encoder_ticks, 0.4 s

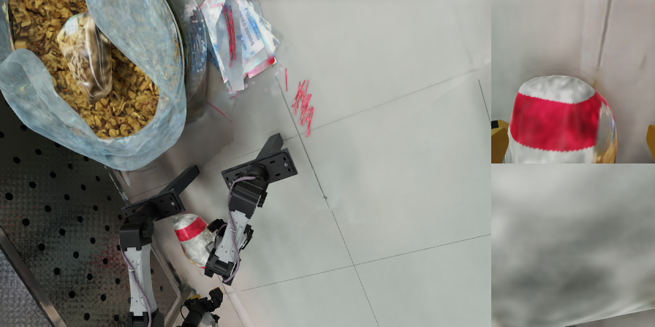R joints 137 189 91 59 30 20, -299 196 68, -16 83 -54, 98 20 1, 94. L joints 168 160 109 -37 -1 -19, -466 283 190, -3 -3 -100, -13 99 -2, 93. Camera 256 -500 1303, -22 33 -92, -40 -89 -23
3610,4193,3088,2717,2387,2277,94,3959,3866,3285,1622,2034,1827,93

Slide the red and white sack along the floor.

3501,4181,3167,2723,2269,2161,94,3959,3864,3286,1622,2032,1827,94
